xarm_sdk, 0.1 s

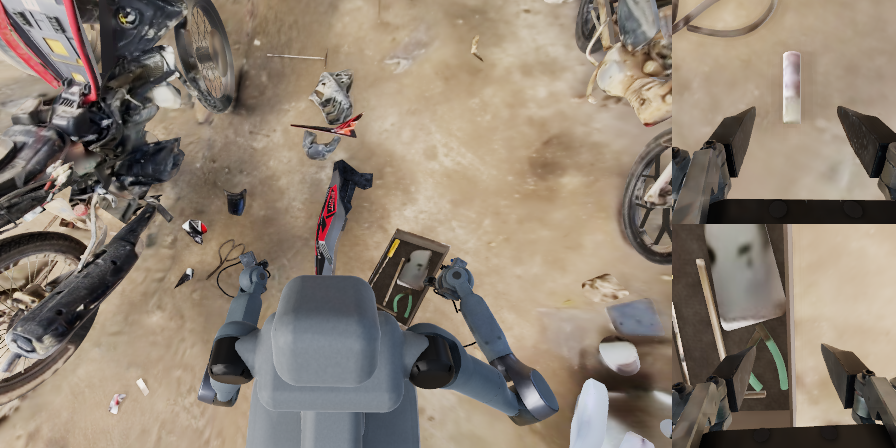R 270 -384 165, 13 3 -99, -52 -85 -9, 56. L 384 354 70, 42 21 -88, 46 -89 0, 65. Camera -28 -19 1522, 39 1 -92, 1 -100 -1
right.set_servo_cartesian([270.0, -383.9, 165.0, -174.8, -5.2, -31.8])
right.set_gripper_position(471)
left.set_servo_cartesian([384.4, 354.2, 69.8, 179.9, -27.9, 27.5])
left.set_gripper_position(542)

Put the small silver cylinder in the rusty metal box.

right.set_servo_cartesian([270.0, -383.9, 165.0, -174.9, -5.2, -31.8])
right.set_gripper_position(463)
left.set_servo_cartesian([395.4, 359.9, 47.5, 179.6, -27.9, 27.3])
left.set_gripper_position(421)
